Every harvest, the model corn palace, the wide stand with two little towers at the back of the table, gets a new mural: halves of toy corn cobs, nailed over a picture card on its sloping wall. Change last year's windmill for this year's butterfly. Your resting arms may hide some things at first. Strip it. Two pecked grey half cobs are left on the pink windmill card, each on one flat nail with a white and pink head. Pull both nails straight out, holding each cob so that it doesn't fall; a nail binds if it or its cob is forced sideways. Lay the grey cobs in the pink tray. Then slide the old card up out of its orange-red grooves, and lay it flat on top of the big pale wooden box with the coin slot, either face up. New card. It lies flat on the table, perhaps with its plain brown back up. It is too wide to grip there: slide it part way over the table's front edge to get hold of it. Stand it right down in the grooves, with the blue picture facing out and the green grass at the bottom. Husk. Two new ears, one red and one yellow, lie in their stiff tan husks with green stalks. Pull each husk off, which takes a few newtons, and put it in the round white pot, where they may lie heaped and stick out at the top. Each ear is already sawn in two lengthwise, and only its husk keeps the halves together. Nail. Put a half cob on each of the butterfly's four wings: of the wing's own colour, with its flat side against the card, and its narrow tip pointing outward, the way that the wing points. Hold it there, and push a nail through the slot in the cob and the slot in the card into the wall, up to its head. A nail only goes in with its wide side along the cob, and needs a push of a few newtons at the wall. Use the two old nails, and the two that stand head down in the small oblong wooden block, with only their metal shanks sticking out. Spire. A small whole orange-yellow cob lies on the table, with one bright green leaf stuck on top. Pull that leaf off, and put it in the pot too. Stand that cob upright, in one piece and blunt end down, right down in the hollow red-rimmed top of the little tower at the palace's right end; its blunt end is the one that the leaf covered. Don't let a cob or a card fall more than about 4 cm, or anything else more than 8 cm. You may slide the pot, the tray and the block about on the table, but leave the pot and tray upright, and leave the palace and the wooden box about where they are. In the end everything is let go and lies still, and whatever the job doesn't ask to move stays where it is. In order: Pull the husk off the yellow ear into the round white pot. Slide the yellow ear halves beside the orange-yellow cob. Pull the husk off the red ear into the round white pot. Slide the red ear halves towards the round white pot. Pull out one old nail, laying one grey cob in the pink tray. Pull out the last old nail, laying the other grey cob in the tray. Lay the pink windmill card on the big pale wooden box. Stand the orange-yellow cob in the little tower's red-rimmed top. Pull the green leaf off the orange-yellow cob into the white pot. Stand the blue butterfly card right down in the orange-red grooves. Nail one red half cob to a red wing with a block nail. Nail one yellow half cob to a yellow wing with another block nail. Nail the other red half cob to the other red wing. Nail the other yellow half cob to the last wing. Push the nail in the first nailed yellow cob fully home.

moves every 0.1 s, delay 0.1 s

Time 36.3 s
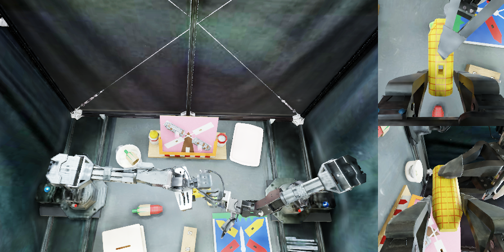C563 R514752310404513523488401507039 L509755307542591498486509599031

R500500500500500500521
L501497500
L502498500
L501498500
L501498500
L501497500
L501498500
L501497500
L501497500
L501498500
L501497500
L501497499
L501497500
L502498500
L501498500
L501498500
L501497500
L501497500
R513498497 L501497500
R527496493 L501497500
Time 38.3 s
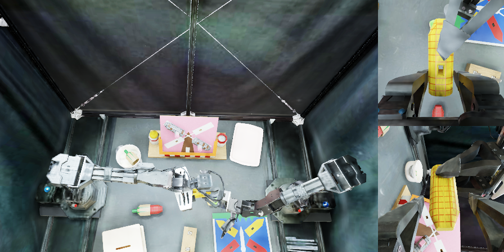C563 R515752310404513523488401507061 L509756307541591498486509599031

R537498489 L501497500
R540501488 L501498500
R536503505491508496500 L501498500
R531505522483517495500 L501498500
R523508531475523493500 L501498500
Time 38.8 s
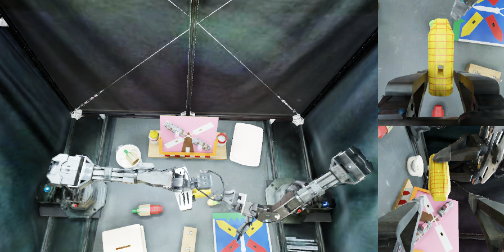C563 R529749309405515528488402513061 L509756307541591498486509599031

R517509531472525493500 L501497500
R513509524469525493500 L501497500
R512509521468525493500 L501497500
R511509513467523493500 L515505514500496501490
R510508506466522494500 L530511529501492502490
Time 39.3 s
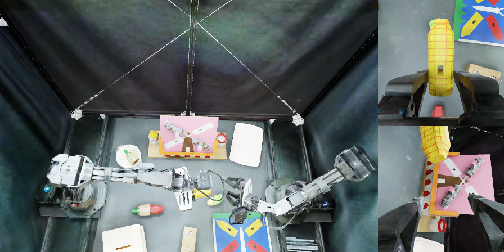C563 R537752319420538547491416553061 L509756307541591498486509599031

R509506496465520495500 L537519539502488503490
R509503489463519495500 L538522545503487503490
R507498480462516496500 L535526541503488502490
R505494474462515497500 L534530538503488502490
R504487466461512497500 L530534533502488502490
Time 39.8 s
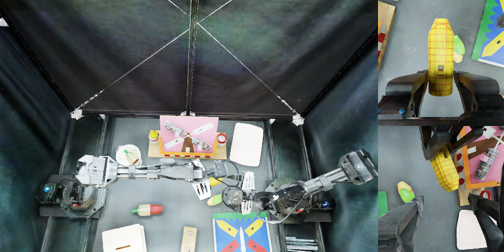C563 R542755316441571537510461591061 L524767321535593507470504595031

R504482459461509498500 L528537531502488502490
R501486470474505499500 L523542527502489502490
R499492485488502500500 L519545523502489503490
R497496494496500501500 L514542517501491502490
R497498498 L509539512501494501490
